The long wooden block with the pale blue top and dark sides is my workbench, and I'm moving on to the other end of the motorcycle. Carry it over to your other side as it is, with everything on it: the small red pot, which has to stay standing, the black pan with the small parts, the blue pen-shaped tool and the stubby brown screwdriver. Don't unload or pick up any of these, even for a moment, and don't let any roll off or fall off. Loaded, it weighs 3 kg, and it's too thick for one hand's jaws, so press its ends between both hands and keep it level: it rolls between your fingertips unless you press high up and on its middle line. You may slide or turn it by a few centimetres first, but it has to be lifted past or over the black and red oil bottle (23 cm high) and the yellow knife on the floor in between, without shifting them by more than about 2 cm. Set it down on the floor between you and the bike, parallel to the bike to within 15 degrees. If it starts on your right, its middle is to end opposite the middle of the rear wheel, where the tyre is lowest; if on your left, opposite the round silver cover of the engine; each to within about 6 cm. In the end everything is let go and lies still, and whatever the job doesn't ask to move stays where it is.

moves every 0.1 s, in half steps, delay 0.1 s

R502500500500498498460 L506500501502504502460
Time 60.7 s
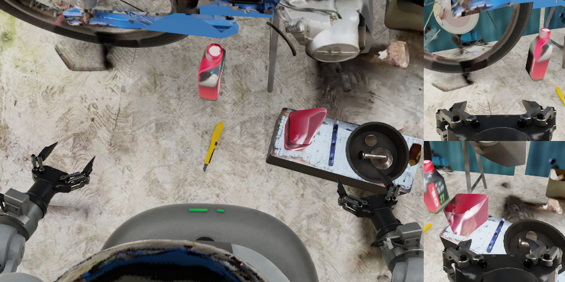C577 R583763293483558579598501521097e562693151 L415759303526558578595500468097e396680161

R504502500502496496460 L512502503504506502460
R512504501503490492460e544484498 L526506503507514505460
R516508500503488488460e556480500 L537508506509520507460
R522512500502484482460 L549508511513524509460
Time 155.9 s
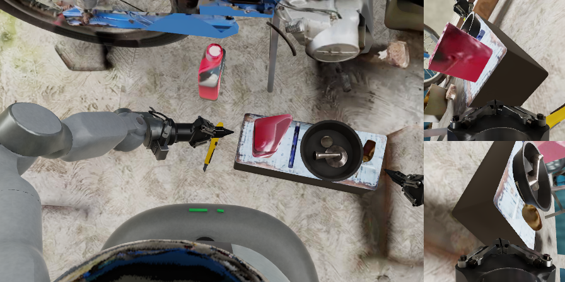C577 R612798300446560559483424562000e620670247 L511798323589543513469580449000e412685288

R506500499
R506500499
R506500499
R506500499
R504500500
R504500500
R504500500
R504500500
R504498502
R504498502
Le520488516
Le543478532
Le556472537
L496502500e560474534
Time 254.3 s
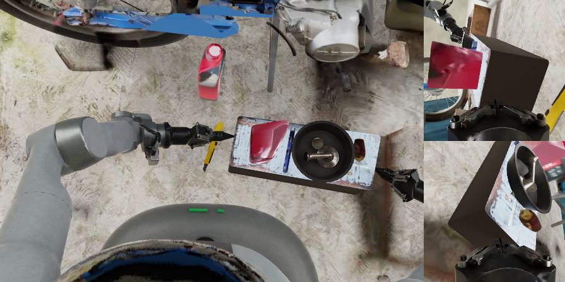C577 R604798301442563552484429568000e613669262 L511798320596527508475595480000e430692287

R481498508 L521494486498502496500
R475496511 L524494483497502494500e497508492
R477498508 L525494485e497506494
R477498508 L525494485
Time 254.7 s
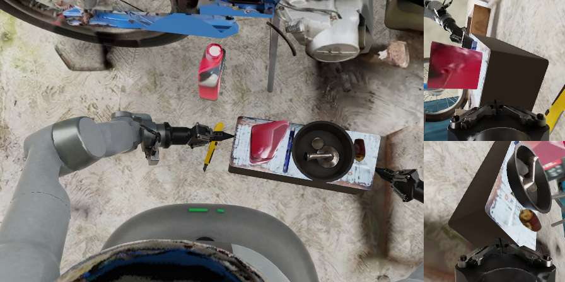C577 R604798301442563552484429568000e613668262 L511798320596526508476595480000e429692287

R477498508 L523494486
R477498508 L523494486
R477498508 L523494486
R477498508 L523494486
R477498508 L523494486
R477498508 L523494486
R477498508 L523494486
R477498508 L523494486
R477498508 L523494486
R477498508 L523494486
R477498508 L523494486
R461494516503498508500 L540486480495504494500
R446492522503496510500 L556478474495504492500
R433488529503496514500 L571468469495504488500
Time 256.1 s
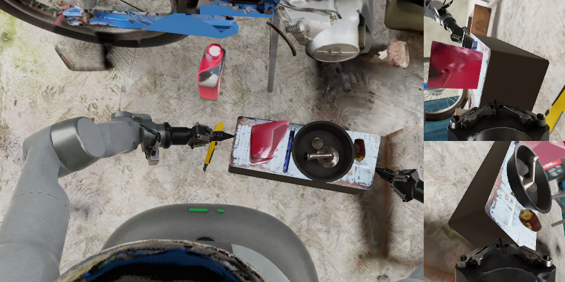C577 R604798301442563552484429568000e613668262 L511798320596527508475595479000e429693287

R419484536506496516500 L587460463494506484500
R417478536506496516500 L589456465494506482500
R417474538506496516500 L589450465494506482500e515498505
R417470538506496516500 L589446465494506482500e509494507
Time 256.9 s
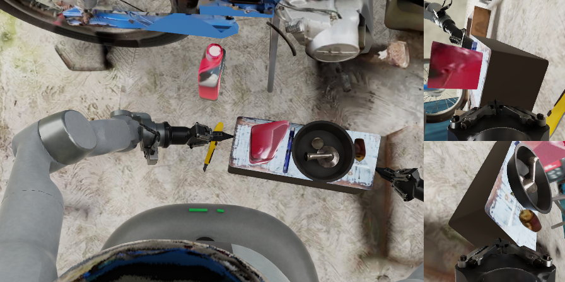C577 R604796301441563550483429568000e613667263 L511796320596528507474594479000e425690289

R404464548508496517500 L580444474494504482500
R397462555508496517500 L572444477494502482500e502496504
R392460561510498517500 L566444477496502484500e496494504
R386460562510496517500 L559444482496502482500
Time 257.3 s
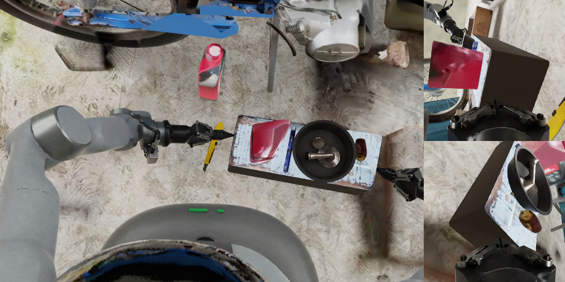C577 R604794301439562549483429568000e614666262 L511794320596528507474594479000e423688290

R381462560508494517500 L555442482494504482500
R376464563508494517500 L549444483494504482500
R374464565508494519500 L547444485496504482500
R373466559508494519500 L546448481494504482500
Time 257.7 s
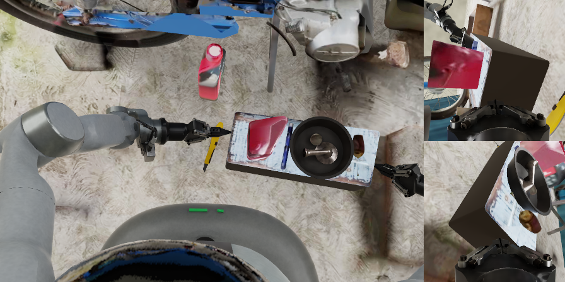C577 R601793303436561548482428567000e614666262 L508793322596528509474594479000e420686290

R500500500500500500500 L500500500500500500500
R500500500500500500500 L500500500500500500500
R455498517 L515496492
R461496516503498506500 L509500493
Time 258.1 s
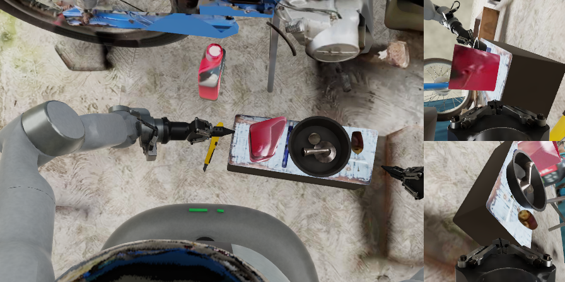C577 R606793303437560548482428567000e614668260 L511789321597525507477595478000e421686291

R511502491 L506500495
R521502490
R517502492
R508500499
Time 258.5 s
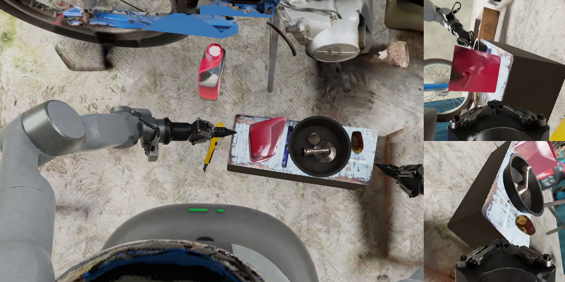C577 R605793303435559548482427566000e613669261 L512789321597525507477595478000e421686291

hold
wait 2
R500500502 L488502499
R498500500 L474502503
R498508504500502498500 L470518503
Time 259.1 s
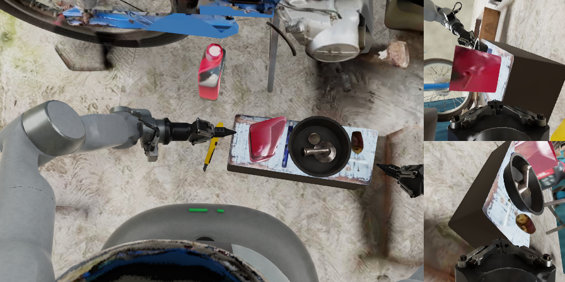C577 R605793303435559548482427566000e613669261 L511789321597524507478595478000e421686290

R499514506500504496500 L476530502500498504500
R496512504 L488524497
R494510501498502498500 L494518501
R498512502 L498518502502498502500
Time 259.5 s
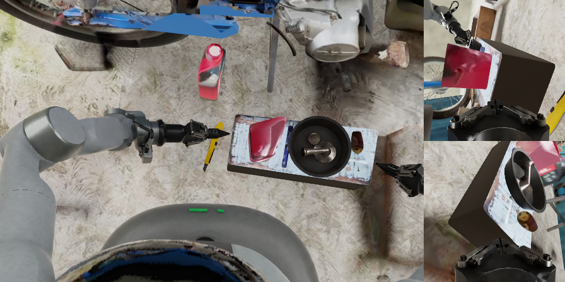C577 R605795304438561549482428567000e613669261 L507793321596525508477595478000e421689288

R498510504e503502494 L498518498
R498510504500502498500e503502492 L498516500
R503504506 L498510502
R502504502 L498510502502498500500
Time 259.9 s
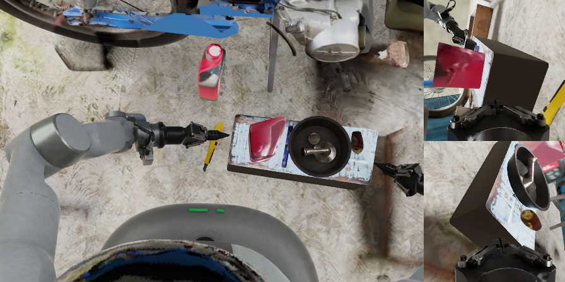C577 R605797304439562550482428567000e613670260 L507797320596526509476595478000e422692286

R502508502500502498500 L498512502
R500508502 L500512500500498502500
R496504500 L498506502e493504493
R496502498 Le491504495
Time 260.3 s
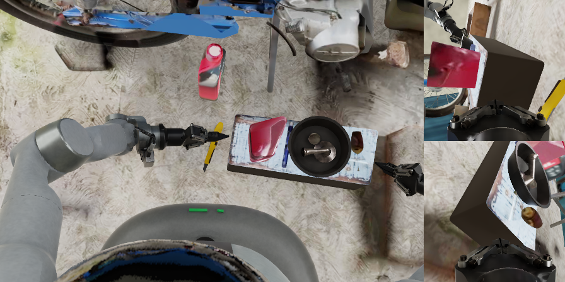C577 R606797305440562550483428568000e613670260 L507799320596527510476595478000e423694285

hold
hold
hold
R494502501 L504502498
R490502503 L508500497
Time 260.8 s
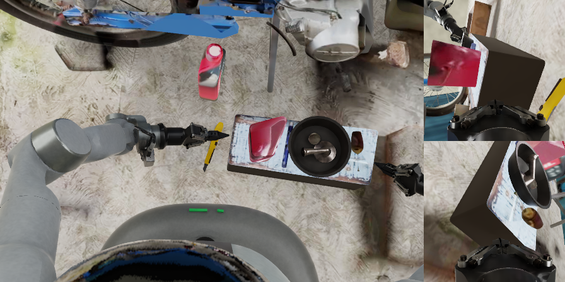C577 R605798305440562550483429568000e613670260 L507799321596527511476595478000e422694284

R484500506 L516498496
R482498506 L520494494500500498500
R482498506 L520492498
R488500503 L512494499
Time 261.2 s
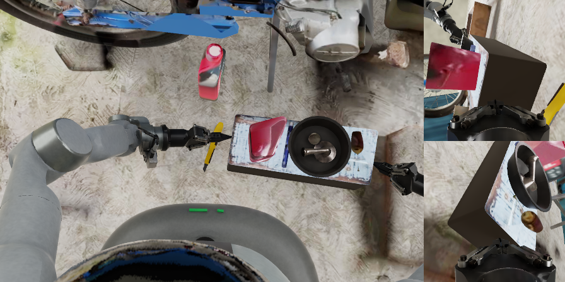C577 R603798305440562550482429568000e613669261 L509799320596527510476595478000e423694285

R484498504500498504500 L518492496500502496500
R480498506 L521490494
R475498509 L527488493
R475498507 L527488493
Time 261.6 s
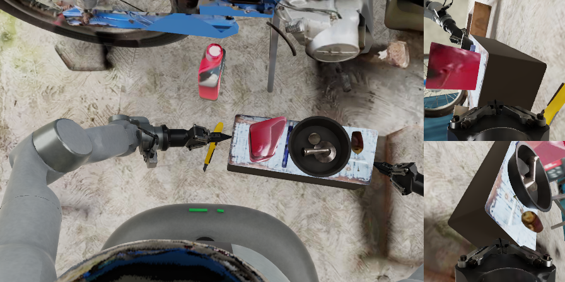C577 R603798305440563550482429568000e613669261 L509799320596527510476595478000e423694284

R477498506 L527488493e506506495
R477498506501500506500 L527490493497502494500e505508493
R477498506501500506500 L527488493497500494500
R477498508501500506500 L525488493
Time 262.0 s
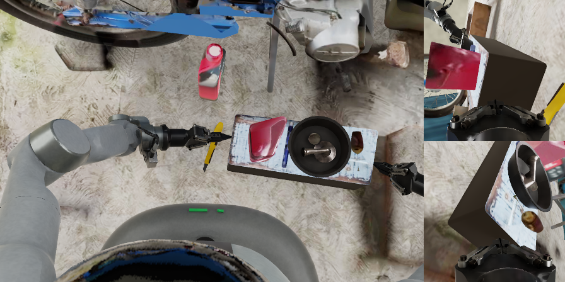C577 R603798305441563550482429568000e613668261 L509799320596527510476594478000e422694284

R477498508 L527488491
R477498506 L527488491
R477498506 L525488491
R477498508 L525488491
R477498508 L527488493
R477498506 L527488493
R477498506 L525488491
R477498508 L525488491
R477498508 L527488493
R463496512501498508500 L541484484497504492500
R451494515501496510500 L554480473497504490500
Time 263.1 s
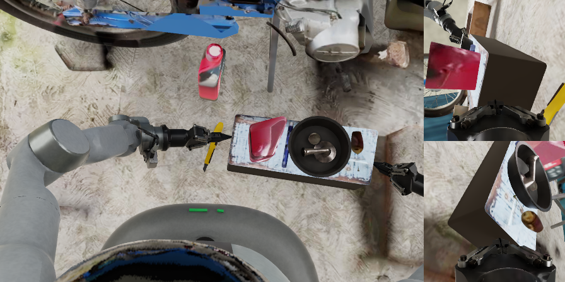C577 R603798305441563550482429568000e613669261 L509799320596527511476594478000e422694284

R443494518501496510500 L561476470497506490500
R434494521501496512500 L571474465497506488500
R436494519501496512500 L571474465495506488500
R432494519503496512500 L573472465495506488500
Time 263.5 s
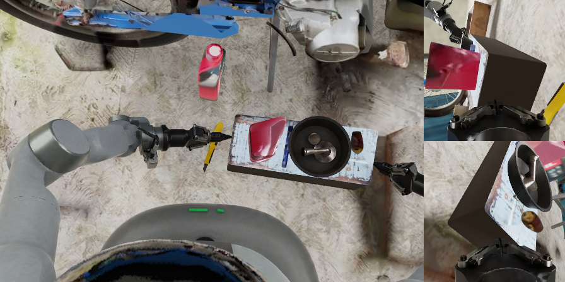C577 R603798305441563550482429568000e613669261 L509799320596527511476595478000e422694284

R430494521503496514500 L577472462495508486500
R426494522501496514500 L580470460495508486500
R424492522501496514500 L582470460495508486500e520508498
R422492522501496514500 L584468457495508486500e520508498
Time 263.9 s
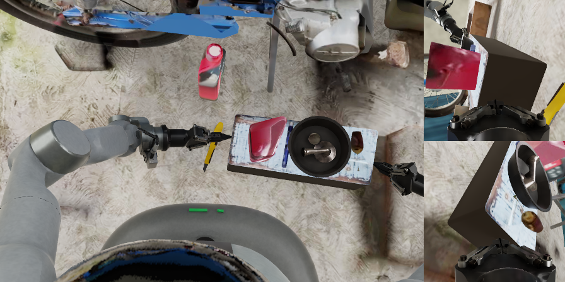C577 R603798305441562551482428567000e613669261 L509799320596527511476595479000e422694284

R420492522501496514500 L588468457493506487500
R416492523502496516500 L590466455493506487500
R414492525502496516500 L594466452495508486500
R412492525502496516500 L596464450494508484500
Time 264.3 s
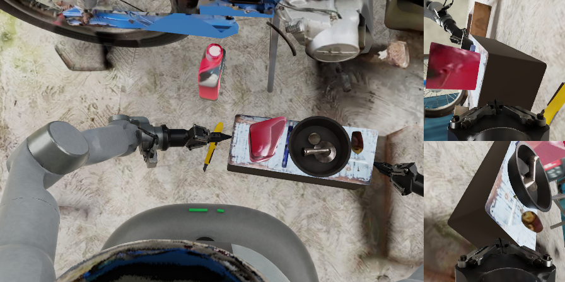C577 R603798305440562551482428567000e613669261 L509799320596527510476595478000e421695283

R408492525502496516500 L598464450494508484500
R406492525502496516500 L601464448492508485500
R402492526501496514500 L603462447492508485500
R400492526501494514500 L605460445492508485500
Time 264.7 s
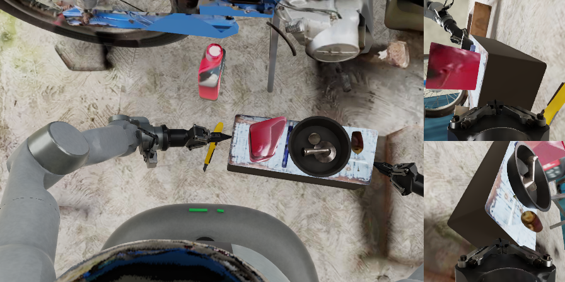C577 R603798305440562551483428567000e613670261 L509799320596526510476595478000e421695283

R398492528502494516500 L609460445492508485500
R398492528501494514500 L609460445492508485500
R398492528501496514500 L609460445492508485500e526510495
R398492528501496514500 L609460443492508485500e526510495
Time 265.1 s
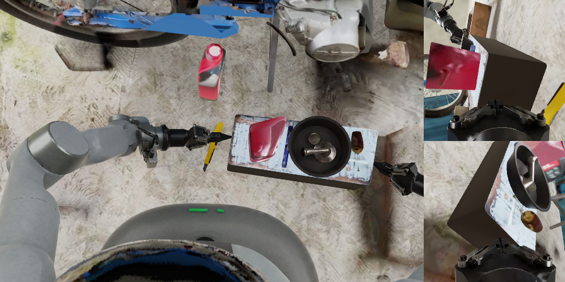C577 R603798305439561550483428567000e613670261 L509799320596527510476595478000e421695283

R396490528501496514500 L611460447494508482500
R398492528501496514500 L609460447494508482500
R398492526501496514500 L609460447492508485500
R398490528501496514500 L609460447492508485500
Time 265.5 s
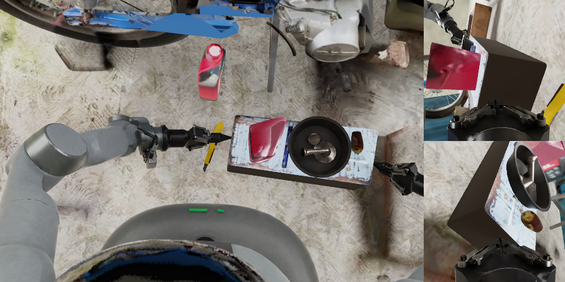C577 R603798305439561550483428568000e613670261 L509799319596526510477595478000e420696282

R398490528501496514500 L609460447492508485500
R398492528501496514500 L609460447494508484500
R396492528501496514500 L609460447494508484500
R398492528501496514500 L609460449494508484500
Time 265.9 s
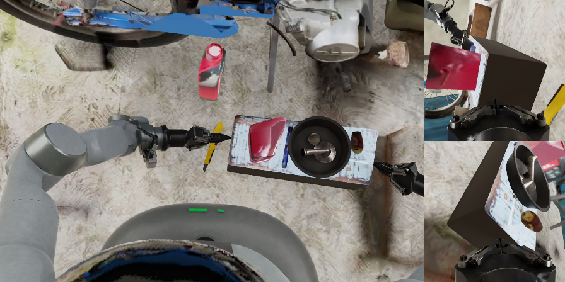C577 R603798305439561550483428568000e613670261 L509799319596526510476595478000e420696282

R396490528501496514500 L609460447492508485500
R398492528501496514500 L609460447492508485500
R396492528501496514500 L609460449492508485500
R398490528501496514500 L609460449492508485500
R398492528501496514500 L609460447494508484500
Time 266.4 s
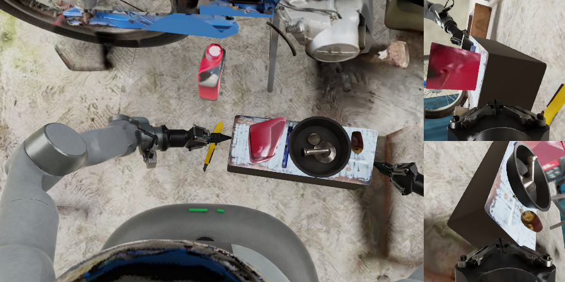C577 R603798305439562550483428568000e613670261 L509799319596526510476595478000e420696282

R398492526501496514500 L609460449494508484500
R500500500500500500500 L500500500500500500500
hold
R492500503 L502502500
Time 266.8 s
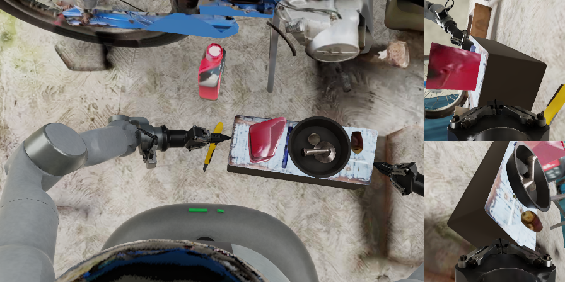C577 R603798305439562550483428568000e613670261 L509799319596526510476595478000e420696282

R492500503
R492500503 Le504504498
R492500503 L504498500
R492498503 L504498500
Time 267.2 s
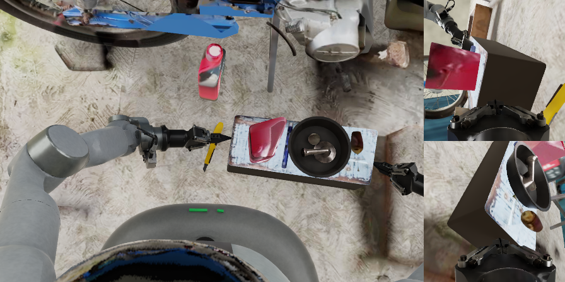C577 R603798305439562550483428568000e613670261 L509799319596526509477595478000e421697281

R492498503 L504498500
R498500500500498500540 L500498500496498498525
R504500500498498498540 L496498502494496499525
R514498503498496496538 L490496505486492497521
R521490514500496496520 L488494505479490494506
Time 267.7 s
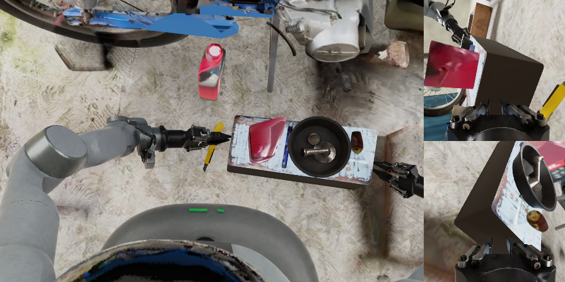C577 R604799303440564547481430569030e613670261 L508800319596526510477594474022e420697281

R530490521497494492509 L484496504473488495500
R537498512495492488500 L476502502472486497500
R539500512495490486500 L478498498471486495500
R537500512493490487500 L483498492469486495500
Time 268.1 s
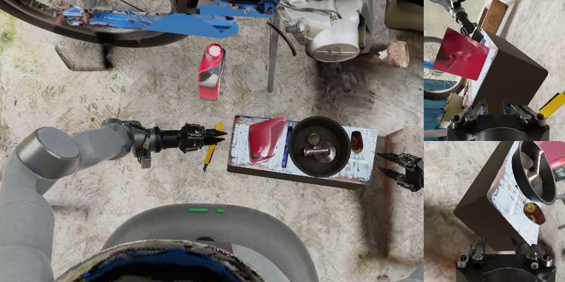C577 R609798306441568543474433570044e613668262 L504799320596525514484587454025e417696280

R532498521493492487500 L487500487469486495500
R530498521493492487500 L489496487469484495500
R524498524495490488500 L490498483469486495500
R522498524495490488500 L492496479469486495500
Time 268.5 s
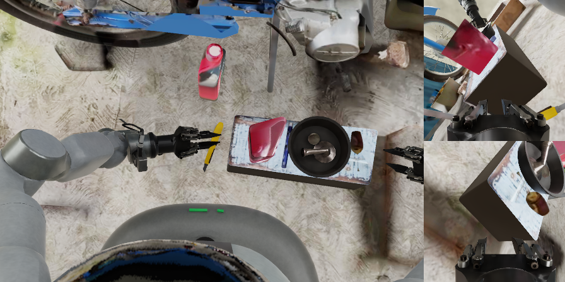C577 R614799309444575536464440571045e612666265 L501799318595526519492575435025e411695278

R519500526493492487500 L494496480469486495500
R515498529493492487500 L498494476467486493500e465490491
R511498527495490488500 L500492480469486493500
R511498525493490489500 L500494478469486491500
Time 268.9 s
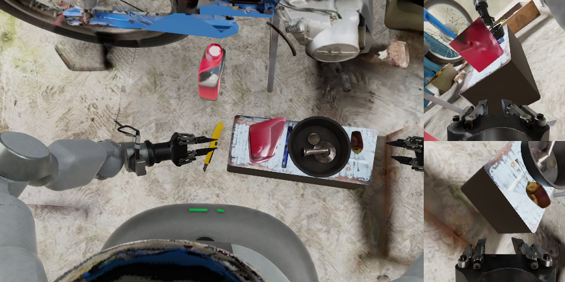C577 R617799314449581528455446572045e610664269 L499799315593529523502559419025e404694276

R508498523493492489500 L500496478469486491500
R503496528493492491500 L500494482469484491500
R500500520491492489500 L502492484469484493500
R496498522491492489500 L504494480469486495500
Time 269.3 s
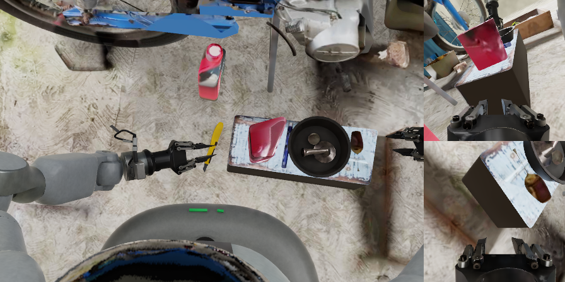C577 R618799319455587521446455571045e607661273 L498799310591531527514538409025e396696268

R494498521493490491500 L506496475469486495500
R494500517493490491500 L506498475469486495500e479504474
R495500513491492489500 L506498475469488495500e479506470
R492498517493492489500 L506496483469486493500
